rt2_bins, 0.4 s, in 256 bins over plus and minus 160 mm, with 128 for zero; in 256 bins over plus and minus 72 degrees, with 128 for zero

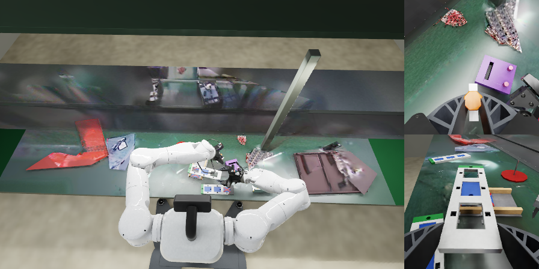R 370 -126 79, 20 87 -45, 98 -22 0, 62. L 468 -130 163, 30 -42 -86, -77 -64 4, 18. Camera -96 -41 1377, 51 2 -86, 3 -100 -1

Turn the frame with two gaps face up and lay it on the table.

0 94 72 132 128 128 128 120 139 68 104 128 129 94 247
